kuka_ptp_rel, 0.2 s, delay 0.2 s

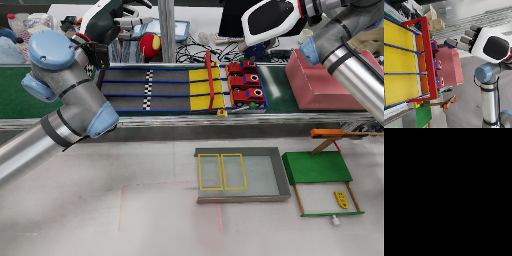R joints 78 -42 62 -13 149 -331, 797 -323 350, 20 -27 -94, 18 95 -24, 65, tips -19 101 199, -15 179 200, -17 126 121, -38 126 106, -58 118 91. L joints -52 -143 -85 27 69 24, 811 42 466, 5 -99 15, 100 5 0, 52, tips 6 102 197, 3 168 198, 8 123 121, 30 123 107, 51 116 93. Camera 183 -26 823, 52 -8 -85, -7 -100 5

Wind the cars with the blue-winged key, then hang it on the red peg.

R: PTP_REL {A1 -2.84, A2 -3.07, A3 9.13, A4 -12.41, A5 -14.07, A6 7.90}
R: GRIP(18.8)
L: GRIP(58.5)
